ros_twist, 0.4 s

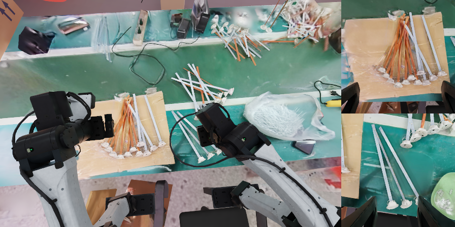R 243 -100 213, 40 6 -91, 17 -98 1, 49. L 269 272 307, 48 0 -88, 1 -100 1, 98. Camera 72 43 829, 38 -2 -93, -8 -100 -1

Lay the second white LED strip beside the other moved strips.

finished: true
